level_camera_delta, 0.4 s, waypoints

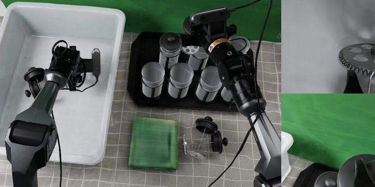R 153 710 538, -24 39 89, 96 -1 27, 26. L -221 973 524, -9 95 30, 2 30 -95, 32. Camera 1014, 0 91 42, 100 0 0

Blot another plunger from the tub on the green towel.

R543521536500509500474 L499498501499500500468
